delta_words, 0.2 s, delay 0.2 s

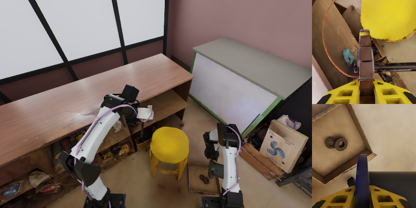R 440 1054 370, 34 88 -32, 77 -46 -44, 13. L -88 584 434, 31 88 36, -3 39 -92, 12. Camera 940, 0 74 67, 100 0 0

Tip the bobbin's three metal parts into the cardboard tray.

R left 32 up 120 away 7 tipaway 7 cw 6 tipleft 15 close 13 L close 12
